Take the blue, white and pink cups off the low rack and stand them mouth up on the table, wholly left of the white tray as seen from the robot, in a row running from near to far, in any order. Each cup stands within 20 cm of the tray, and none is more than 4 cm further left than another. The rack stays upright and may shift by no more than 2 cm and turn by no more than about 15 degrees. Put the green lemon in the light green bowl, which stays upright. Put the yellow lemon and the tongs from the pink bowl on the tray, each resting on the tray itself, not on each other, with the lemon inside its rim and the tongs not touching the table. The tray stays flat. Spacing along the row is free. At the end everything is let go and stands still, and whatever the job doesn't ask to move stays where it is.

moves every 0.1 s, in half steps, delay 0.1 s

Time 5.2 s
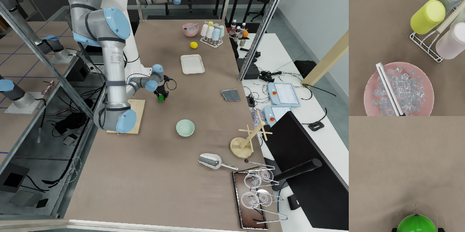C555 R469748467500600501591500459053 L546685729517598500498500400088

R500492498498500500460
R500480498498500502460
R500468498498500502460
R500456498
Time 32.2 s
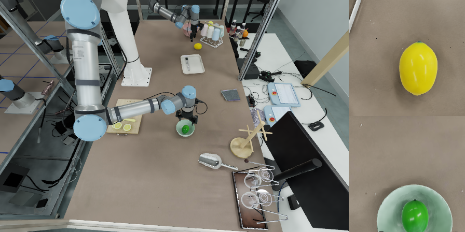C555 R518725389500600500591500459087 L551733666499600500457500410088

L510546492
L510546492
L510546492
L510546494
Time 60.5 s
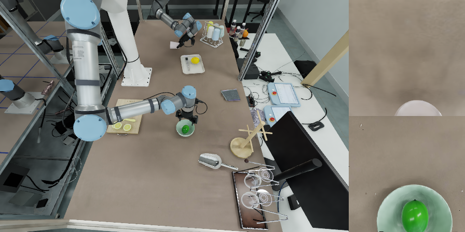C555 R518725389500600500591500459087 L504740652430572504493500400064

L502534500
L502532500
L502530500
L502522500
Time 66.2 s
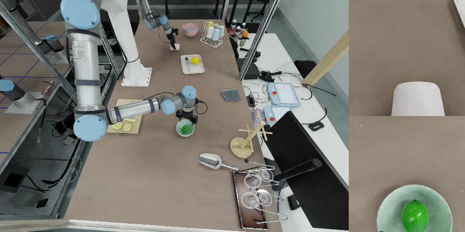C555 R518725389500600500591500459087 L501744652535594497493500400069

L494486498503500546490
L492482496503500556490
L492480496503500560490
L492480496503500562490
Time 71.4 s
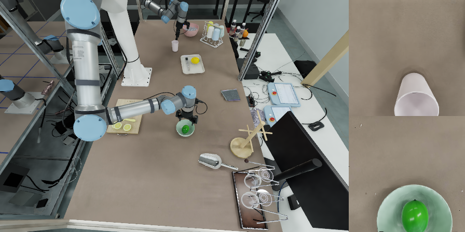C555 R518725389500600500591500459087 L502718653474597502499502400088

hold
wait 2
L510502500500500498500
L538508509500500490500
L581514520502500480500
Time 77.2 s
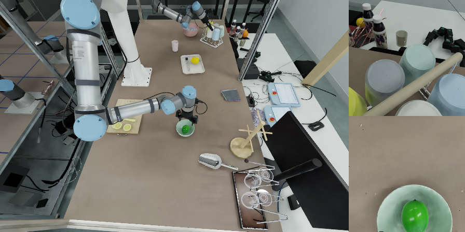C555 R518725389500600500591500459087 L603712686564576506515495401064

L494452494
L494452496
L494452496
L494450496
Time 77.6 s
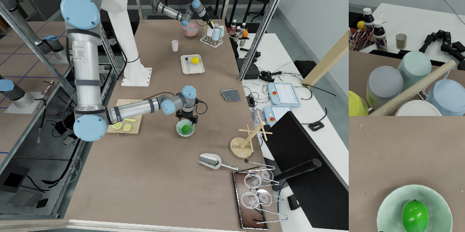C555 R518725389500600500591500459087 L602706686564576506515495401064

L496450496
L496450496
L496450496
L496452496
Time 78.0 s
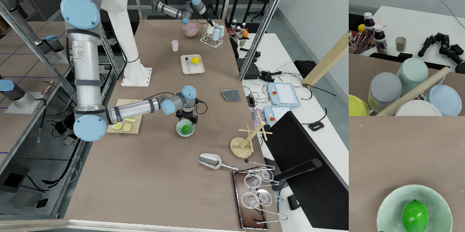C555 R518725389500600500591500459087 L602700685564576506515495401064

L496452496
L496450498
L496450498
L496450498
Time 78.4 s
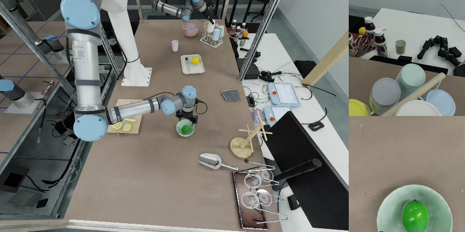C555 R518725389500600500591500459087 L602695685564576506515495401064

L496450498
L492452496500504518490
L488454494501506534490
L486454490503510548490
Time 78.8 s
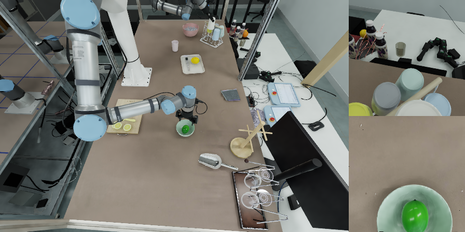C555 R518725389500600500591500459087 L601689685563578506515496401064

L484454488503512558490
L482452488504514564490
L480452488504514566490
L478452489502514568490
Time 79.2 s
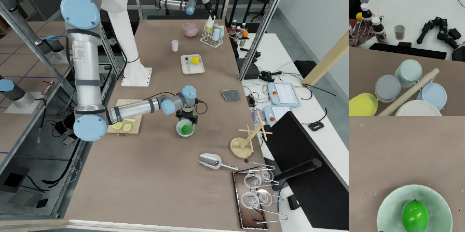C555 R518725389500600500591500459087 L599683684541591506510502401064

L478452489502514568490
L484462490501510550490
L488472492501508534490
L494482494498504520490
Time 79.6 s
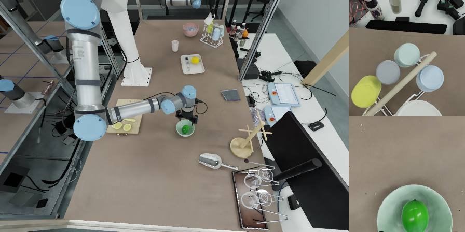C555 R518725389500600500591500459087 L597678683517598505504505400064

L496490496500502510490
L498494496
hold
hold
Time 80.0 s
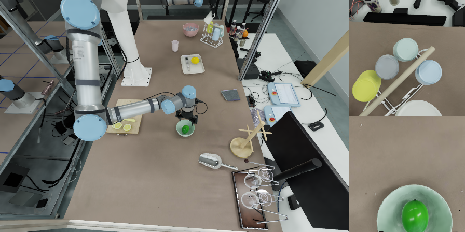C555 R518725389500600500591500459087 L596677683513599505503505400064

hold
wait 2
L496514496500502504490
L484556482502504518490
L459614463505510538490
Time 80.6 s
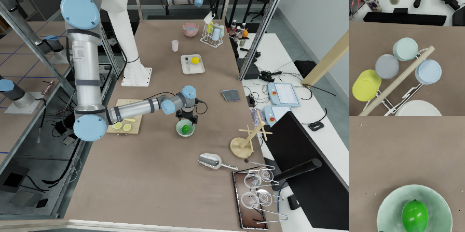C555 R518725389500600500591500459087 L596678682512599505503505400064

L424678438509516562490
L384726415510522584490
L398686428508518570490
L364700413508520582490
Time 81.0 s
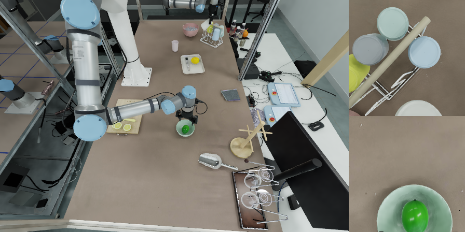C555 R518725389500600500591500459087 L589695676491599509496508400064

L330700400506520590490
L356658417506516574490
L328658404504516582490
L310644399504514584490
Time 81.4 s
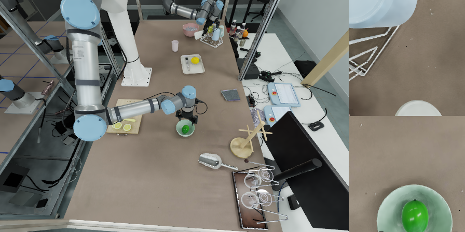C555 R518725389500600500591500459087 L570720665456589514484507402064

L346610420504510566490
L338596418502510566490
L350578426501508558490
L374560437501506548490
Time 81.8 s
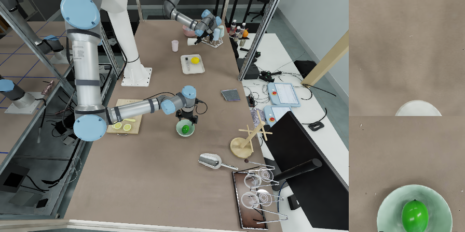C555 R518725389500600500591500459087 L550734654433572518478503403064

L409540454501504534490
L443524471500502520490
L470514485500500510490
L484508492
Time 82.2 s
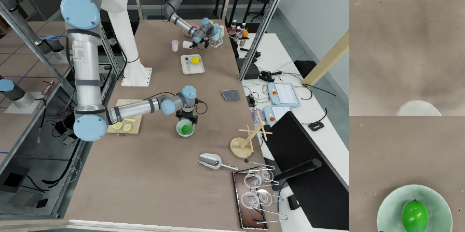C555 R518725389500600500591500459087 L540738649424562519476500403064

L492506496
L494504498
L496504500
L496504500
L496504500
L496504500
L496504500
L498502500
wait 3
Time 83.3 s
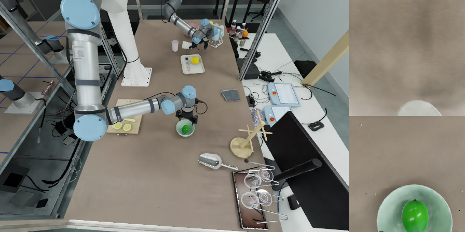C555 R518725389500600500591500459087 L539739648423561519476500403064

L500510502
L500520502
L500528502
L502532500
L502530496
L502528496
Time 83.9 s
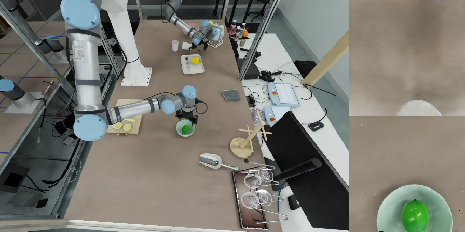C555 R518725389500600500591500459087 L539742649423561519476500403064

L502522496
L502516498
L502510498
L502506498
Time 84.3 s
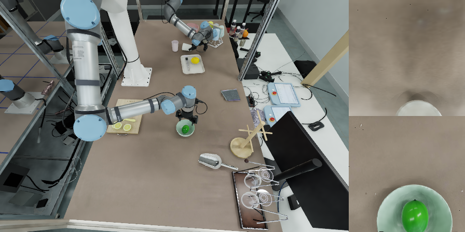C555 R518725389500600500591500459087 L539745649423561519476500403064

L502502498500500500523
L502500498500500500523
L502500498500500500523
L502500496500500500523
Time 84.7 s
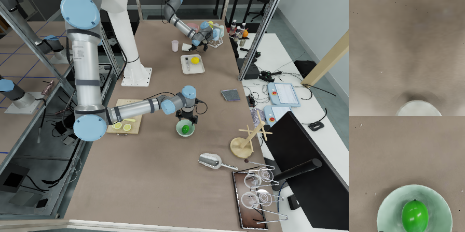C555 R518725389500600500591500459087 L539745649423561519476500403064

L500502498496500484523
L498504498493500468509
L494504500489500454500
L492502500487500444500
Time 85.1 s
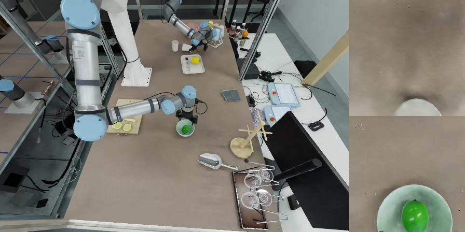C555 R518725389500600500591500459087 L539746649428567518476500403087

L492500500485500438500
L492498498482500436500
L490498498482500436500
L490498498482500434500
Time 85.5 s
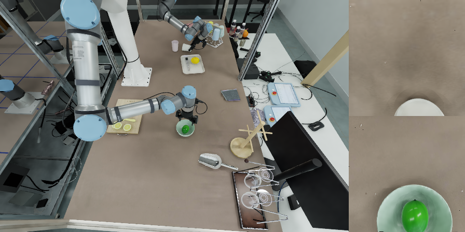C555 R518725389500600500591500459087 L538747649448584513476500403087

L490496498482500434500
L492496498482500434500
L492496496482500434500
L494494496482500434500
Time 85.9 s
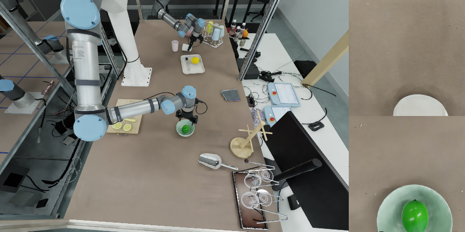C555 R518725389500600500591500459087 L537748650472596507476501403087

L494494496482500434500
L494494496482500434500
L494494496482500434500
L496492496482498434500
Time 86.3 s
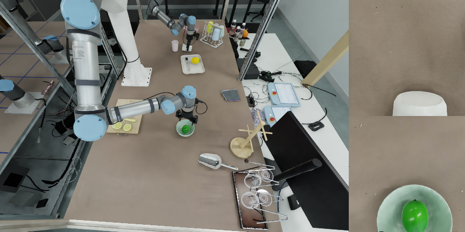C555 R518725389500600500591500459087 L536748650496600502475501403087

L496492496480498434500
L496490496480500434500
L496490496485500450500
L498492496489500466500
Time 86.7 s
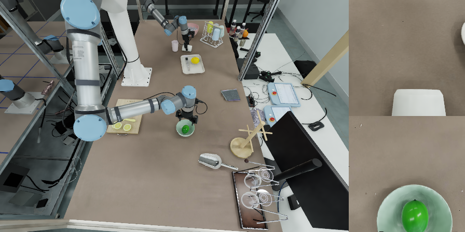C555 R518725389500600500591500459087 L536748650523597495476501403087

L498492496494500480500
L500494498496500490460
L500496498498500494460
L502498498498500498460
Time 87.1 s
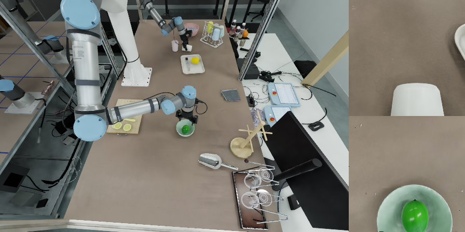C555 R518725389500600500591500459087 L535747650534594492476500403087

hold
L502486498500500500460
L500474500500500500460
L502474500500500500460
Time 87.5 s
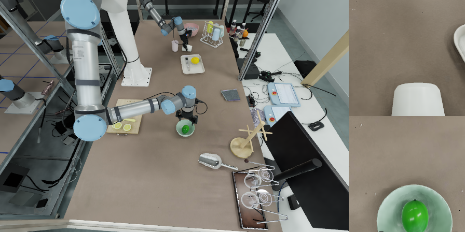C555 R518725389500600500591500459087 L535747649534594491476500403068

L502478500500500498460
L502486500
L502490500
L502494500
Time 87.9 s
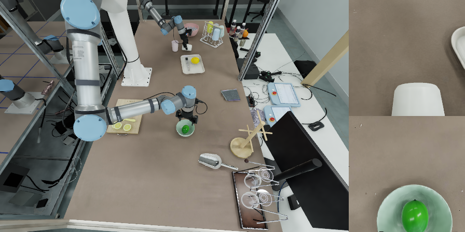C555 R518725389500600500591500459087 L535745649534594491475500403068

L502496500
L502496500
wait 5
L500494502504500516490
L498490502507500530490
L496486500511500546490
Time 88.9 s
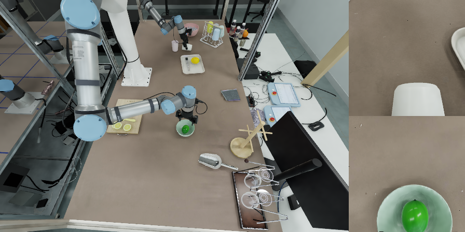C555 R518725389500600500591500459087 L535744650533594492476500403068

L494482500513500554490
L494482500513498560490
L492482500513498562490
L492482500513498562490
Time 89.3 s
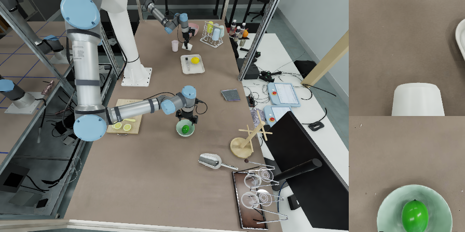C555 R518725389500600500591500459087 L534742650513599497475501403068

L492482500513498562490
L492482500513500562490
L494484500516500564490
L494484500516500564490
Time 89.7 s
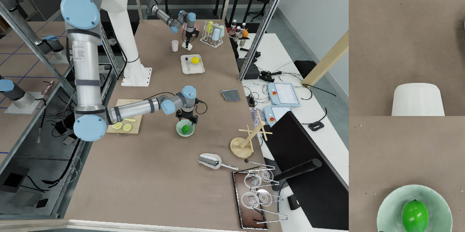C555 R518725389500600500591500459087 L533740650483599505476500403068

L494484498516498564490
L494486498514498564490
L494486498513498562490
L494488498513498562490
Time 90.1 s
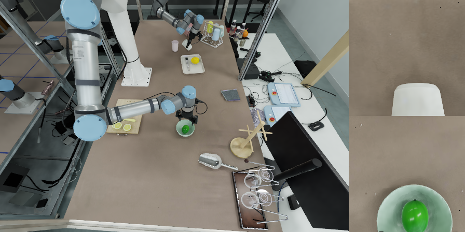C555 R518725389500600500591500459087 L532739651458590511475501403068

L494490498513498562490
L494492498513498562490
L494494496514498564490
L494496496514498564490
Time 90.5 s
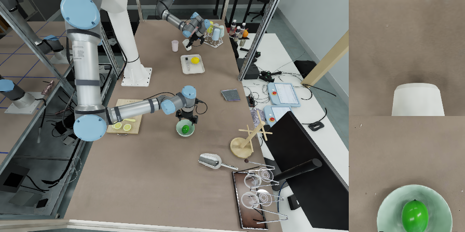C555 R518725389500600500591500459087 L532738651439578516476500403068

L494498496516500564490
L494500496516500564490
L492502496516500564490
L492504496511500548490
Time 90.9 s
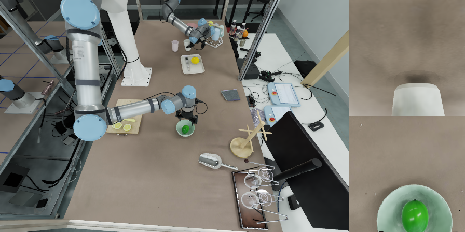C555 R518725389500600500591500459087 L532739651419555520476500403068

L492504496507500534490
L492502496504500518490
L494504496502500510490
L496504496
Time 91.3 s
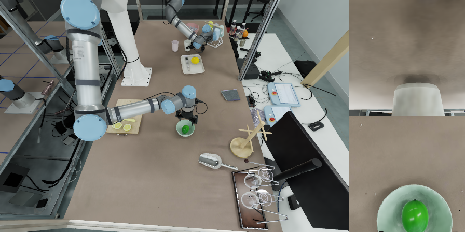C555 R518725389500600500591500459087 L531739651412543522476500403068

L498504496
L498504496500500500520
L500504498500500500520
L500504498500500500520
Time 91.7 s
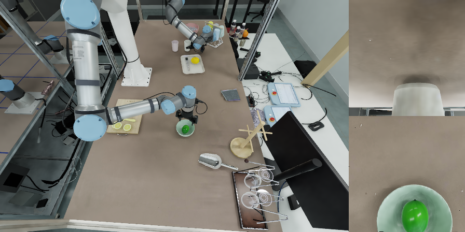C555 R518725389500600500591500459087 L531739651412542522476500403068

L500504498500500500520
L500492496500500500520
L502478496500500500507
L504466494
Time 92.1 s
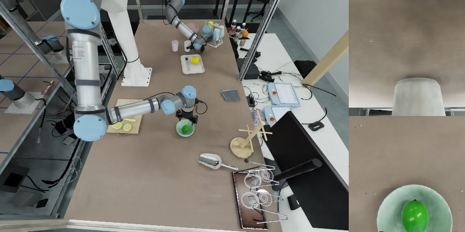C555 R518725389500600500591500459087 L531739651412542522476500403088

L506458498
L510456500496500484500
L510456500491500468500
L510456500487500452500
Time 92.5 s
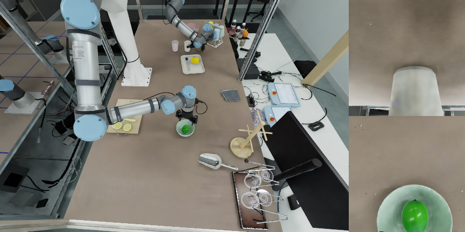C555 R518725389500600500591500459087 L532734650413545522476500403088

L510456498485500442500
L510454498484500436500
L510452496482498434500
L510450496482498432500
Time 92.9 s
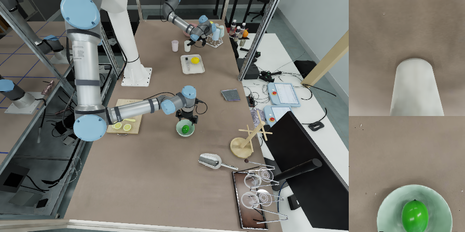C555 R518725389500600500591500459087 L533730650425563519475500403088

L510450496482498432500
L512450496492490436500
L514450498503480440500
L516450498513470444500
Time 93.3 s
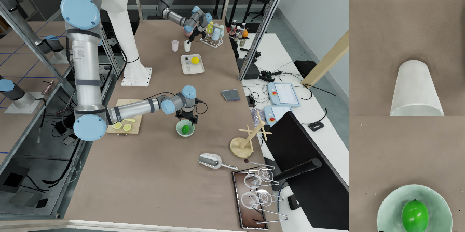C555 R518725389500600500591500459087 L535724650448584514478502403088

L518452500517464448500
L520452502521460449500
L520452502521458449500
L520452504521458449500
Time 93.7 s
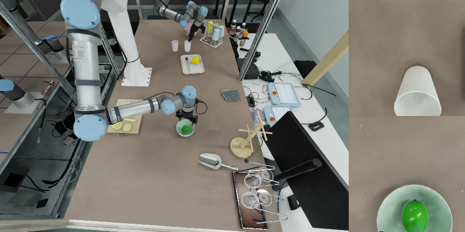C555 R518725389500600500591500459087 L537719650465593514494513401088

L520452504521458449500
L520454504523458449500
L520456502523458449500
L516466500517468462500
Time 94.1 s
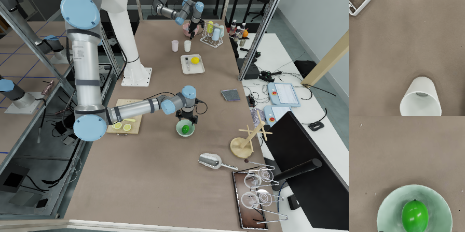C555 R518725389500600500591500459087 L539713651482597519515521404088

L510476500511478474500
L506488498506488484500
L502494498502494492500
hold
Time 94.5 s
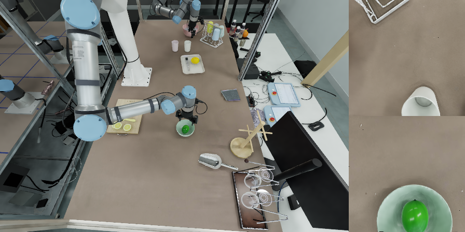C555 R518725389500600500591500459087 L541710651491597522526524407088

hold
hold
hold
hold
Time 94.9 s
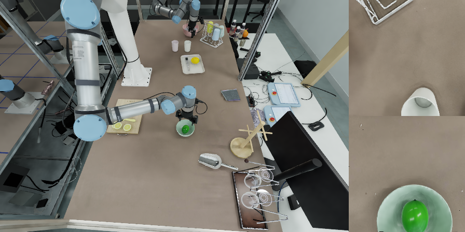C555 R518725389500600500591500459087 L541710651492597522527523407088

L510504502502498498500
L538508509508490492500
L583514520518478480500
L633518533527464467500
L681516544535450453500
L719508553541440439500
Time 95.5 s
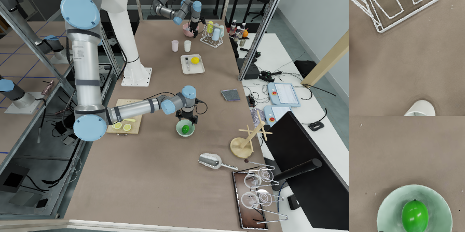C555 R518725389500600500591500459087 L549711653497596528536527411088

L743496558542432427500
L755480558542430419500
L753462554538432415500
L737448548534438415500
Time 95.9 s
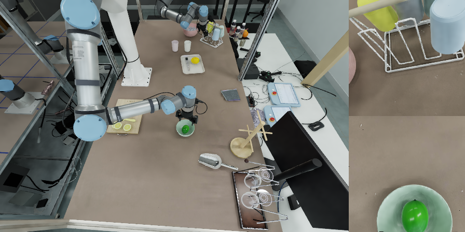C555 R518725389500600500591500459087 L577712659513588545566527429088

L711440541530446419500
L675440534524456429500
L629450525517468446500
L584464516511480464500
